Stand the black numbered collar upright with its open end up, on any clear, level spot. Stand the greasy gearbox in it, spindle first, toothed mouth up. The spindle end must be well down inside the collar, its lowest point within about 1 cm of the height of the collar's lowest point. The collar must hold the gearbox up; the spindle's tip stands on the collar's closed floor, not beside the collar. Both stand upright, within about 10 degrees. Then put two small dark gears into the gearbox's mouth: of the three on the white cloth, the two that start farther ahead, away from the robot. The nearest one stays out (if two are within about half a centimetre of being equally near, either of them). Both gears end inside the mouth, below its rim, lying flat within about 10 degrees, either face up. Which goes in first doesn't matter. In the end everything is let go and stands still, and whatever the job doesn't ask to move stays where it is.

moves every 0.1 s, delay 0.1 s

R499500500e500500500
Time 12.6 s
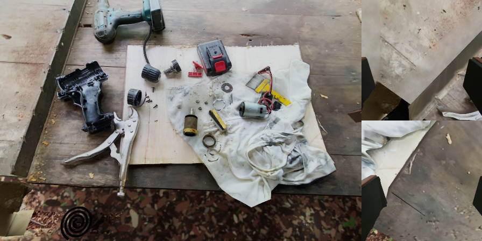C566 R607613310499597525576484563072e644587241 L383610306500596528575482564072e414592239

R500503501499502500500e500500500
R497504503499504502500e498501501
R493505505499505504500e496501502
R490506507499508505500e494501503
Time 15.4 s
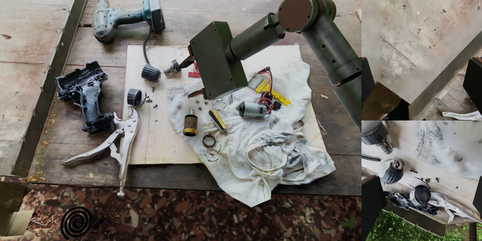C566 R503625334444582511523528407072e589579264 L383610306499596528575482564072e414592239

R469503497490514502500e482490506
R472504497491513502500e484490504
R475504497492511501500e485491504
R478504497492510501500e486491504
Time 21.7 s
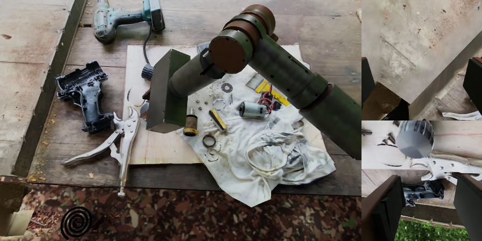C566 R482623314452586516491513401048e584576265 L383610306499596528575482564072e414592239

R503506504498502505512
R504506504498502504500
R503506503498502503500
R502505503498502503500
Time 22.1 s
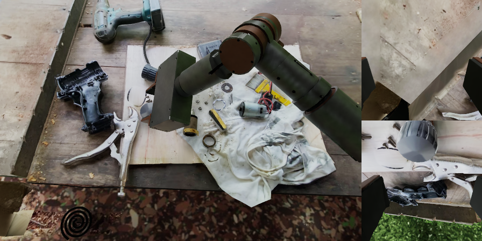C566 R483625316447583515488510401067e586578264 L383610306499596528575482564072e414592239

R502505503498501503500
R502505503498501503500
R502504502499501503500
R502504502499501502500
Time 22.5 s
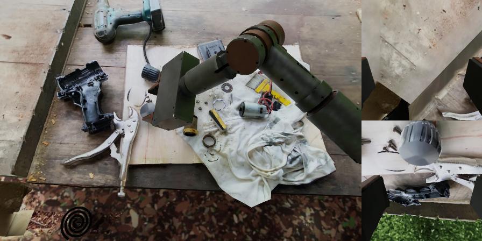C566 R484627317443581514486506401067e588580263 L383610306499596528575482564072e414592239

R502504502499501502500
R502503502499501502500
R502503502499501502500
R501502502
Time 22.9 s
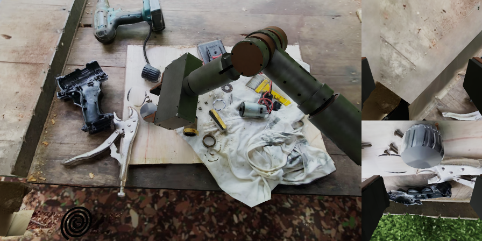C566 R484628318440579513484504401067e589581262 L383610306499596528575482564072e414592239

R501502500499500501500
R501502501
R501502501499500501500
R501501501499501502500
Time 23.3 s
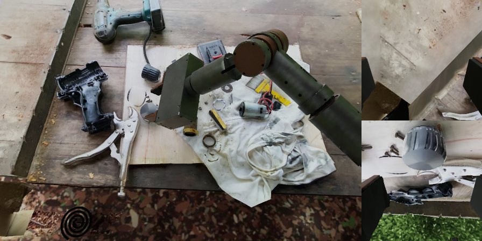C566 R485629318439578512484503401067e589582262 L383610306499596528575482564072e414592239

R501502501
R501503501499500501500
R501502501
R501502501499501501500
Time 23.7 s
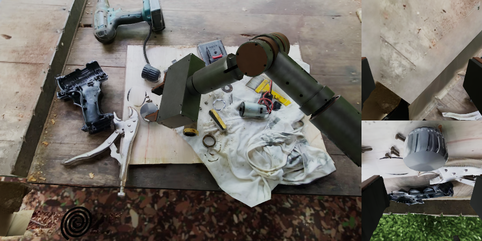C566 R485630319438577512483501401067e590582261 L383610306499596528575482564072e414592239

R501502502499501502500
R501502501
R501502501500501501500
hold
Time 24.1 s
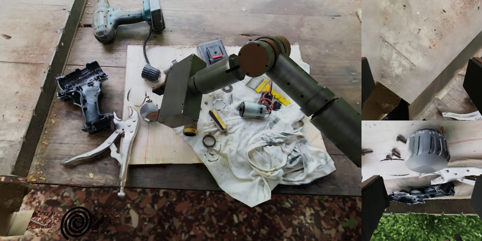C566 R485630320436576512482500402067e590582261 L383610306499596528575482564072e414592239

hold
hold
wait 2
R497505500
R494510501
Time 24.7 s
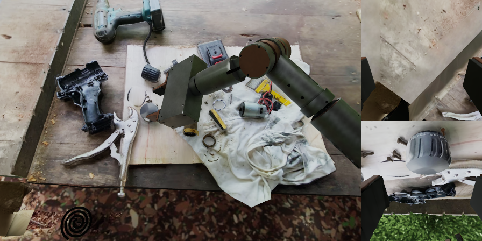C566 R486632320436576513481500402067e590583260 L383610306499596528575482564072e414592239

R493512501499499501500
R493511500
R494511500
R494511500
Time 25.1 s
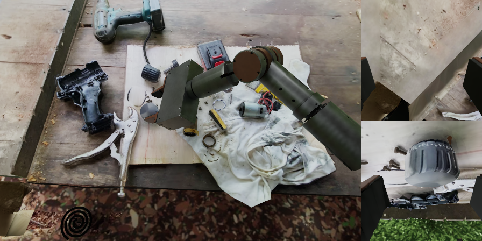C566 R483637321436576511482499402067e587583260 L383610306499596528575482564072e414592239

R495512500
R495512501
R497506500500500500493
R499501499500500500493
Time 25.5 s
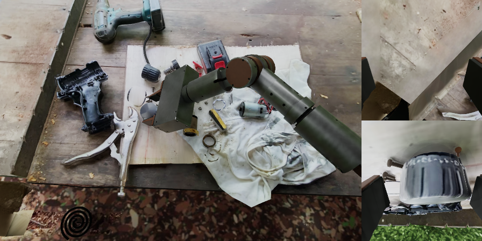C566 R482642321436576511482499402065e585583259 L383610306499596528575482564072e414592239

R500500500500500500486
R500500500500500500486
R500500500500500500486
R500500500500500500486
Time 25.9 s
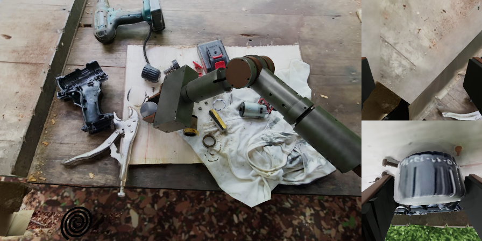C566 R481641321436576511482499402050e584583259 L383610306499596528575482564072e414592239

R500500500500500500486
R500501500500500500493
R500501500500500500493
R500476500500500500493
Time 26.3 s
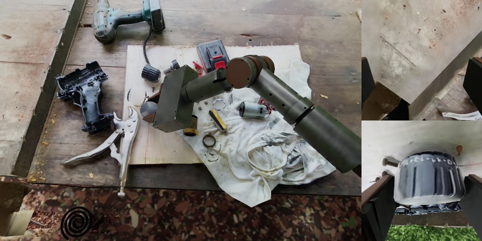C566 R481641321436576512482500402050e585582260 L383610306499596528575482564072e414592239

R500452500
R504464494505495495490
R507483487509490490490
R507489484509489488490
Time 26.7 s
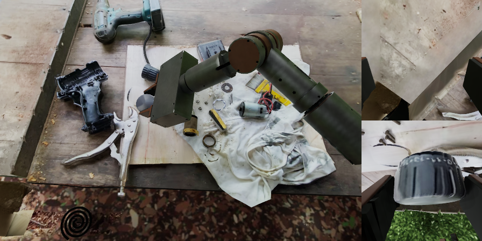C566 R482627317441580511490507401050e587580263 L383610306499596528575482564072e414592239

R507488484509489488490
R507487484509489489490
R507488484509489489490
R507488484509489488490
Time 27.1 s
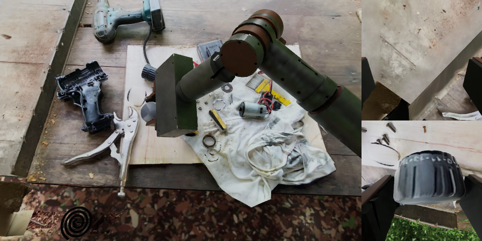C566 R486622309454587514510521403050e588576267 L383610306499596528575482564072e414592239

R507488484509489488490
R506487484509489489490
R506487484510489489490
R506488483510489489490
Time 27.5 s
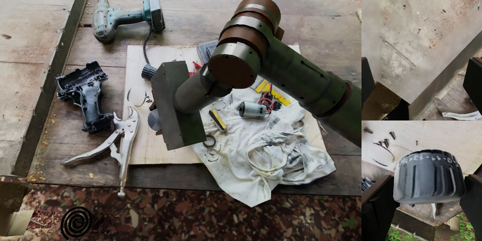C566 R490619303466592520527530408050e587572270 L383610306499596528575482564072e414592239

R507487483509489489490
R503492491505494494490
R499498499
hold
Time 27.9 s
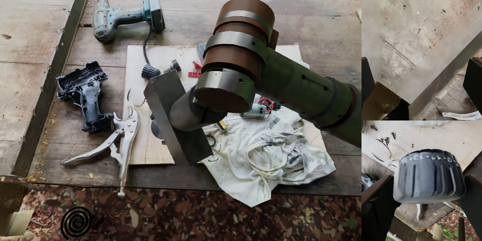C566 R492615297474593526541535416050e585568272 L383610306499596528575482564072e414592239

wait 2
R501506499501497497490e497500499
R503522495506491490490e490503495
R506539491512484481490e483507489
R508547489517476474490e476509484
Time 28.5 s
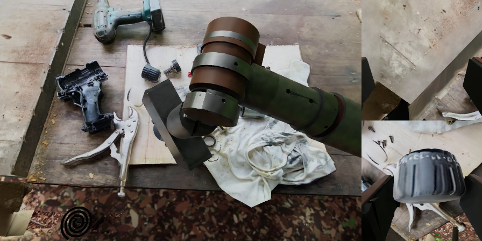C566 R494624297485593533558536426050e581570269 L383610306499596528575482564072e414592239

R507543490520471470490e473510482
R505533493522470469490e472509480
R500520497523470470490e474507480
R494508499521473474490e476505482
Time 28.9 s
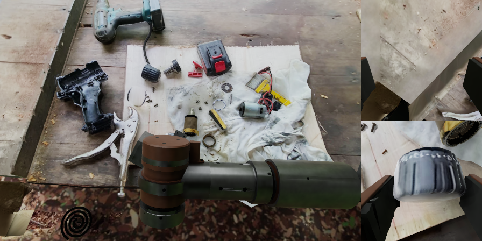C566 R497639295504578563595517473050e571573262 L383610306499596528575482564072e414592239

R491500499517480480490e482504486
R493498499511488488490e488502491
R496499498503496496490e496501497
hold
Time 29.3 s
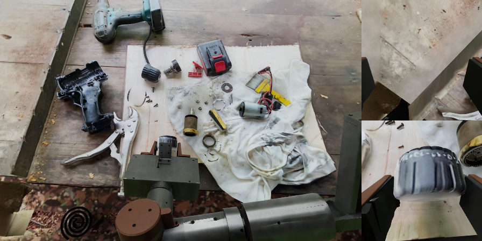C566 R494639295504565576600501494050e565574257 L383610306499596528575482564072e414592239

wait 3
R501502500
R500502500
R500502500
R500502500
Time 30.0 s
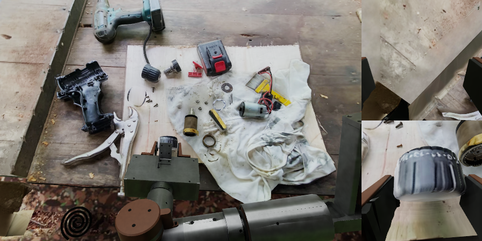C566 R495639295505565576600501493050e565575257 L383610306499596528575482564072e414592239

R500502500
R500503500e503507494
Re503508493
R501503499
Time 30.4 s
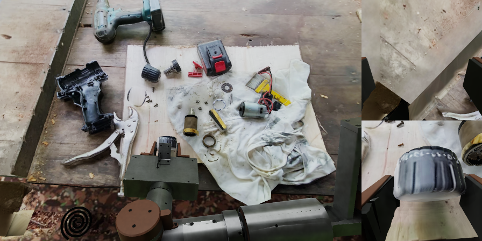C566 R494640294504565576600501494050e565576255 L383610306499596528575482564072e414592239

R500502500
R500502500
R500503500
R500503500
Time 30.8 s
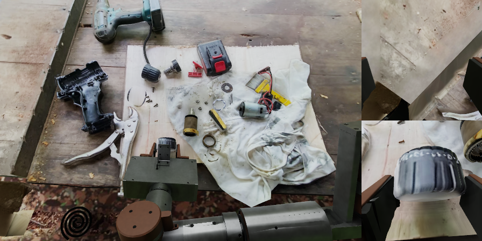C566 R494641294504565576600501494050e565577254 L383610306499596528575482564072e414592239

hold
hold
hold
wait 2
R500500500500500500516
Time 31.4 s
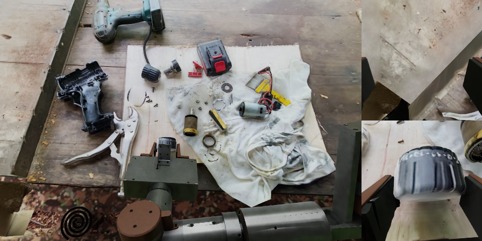C566 R494641295504565576600501494050e565577254 L383610306499596528575482564072e414592239

R500500500500500500516
R500500500500500500505
hold
hold
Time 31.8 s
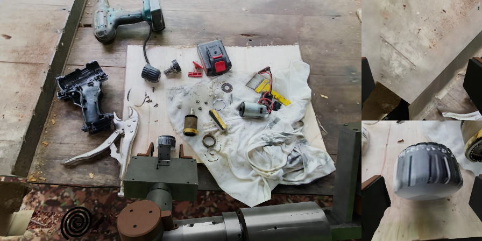C566 R494641295504565576600501494066e565577255 L383610306499596528575482564072e414592239

hold
R500497501492500501500
R500493503483500502500
R501492506482500502500
R501492506482501502500
R501493505482501501500
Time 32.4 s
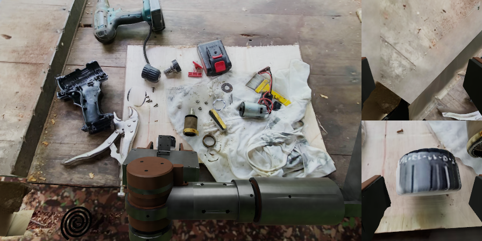C566 R494639295503581558600501494066e568574260 L383610306499596528575482564072e414592239

R501494505482500502500
R501494505482501502500
R501494505482501501500
R500494504481500502500
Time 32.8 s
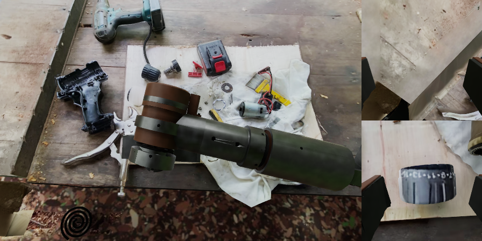C566 R494637296501594533600501494066e570569265 L383610306499596528575482564072e414592239

R501494505481500502500
R500494505482501502500
R499493504482501502500
R500494503482501502500
